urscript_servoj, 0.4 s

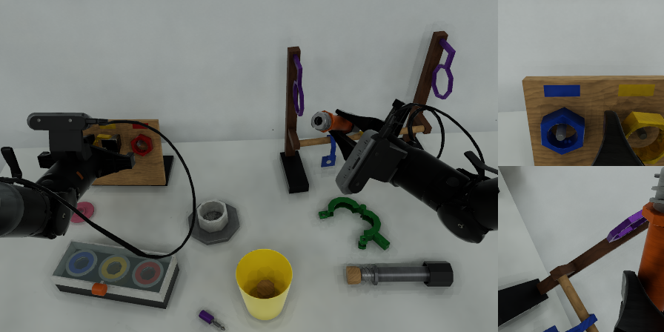R joints 14 122 -59 -28 -59 -41, 500 -94 165, 81 58 -1, 35 -47 81, 22. L joints 1 119 -59 8 -37 -6, 540 293 110, 94 -5 -33, -6 -100 -1, 38. Camera 10 33 579, 70 2 -71, -1 -100 -4
servoj([0.2452, 2.1344, -1.0281, -0.4804, -1.0299, -0.7229]) # right
rq_move(199) # right
servoj([0.0165, 2.0817, -1.0237, 0.1356, -0.6470, -0.1090]) # left
rq_move(158) # left

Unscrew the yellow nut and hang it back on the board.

rq_move(255) # right
servoj([0.0113, 2.1305, -1.0769, 0.1274, -0.6278, -0.1122]) # left
rq_move(255) # left
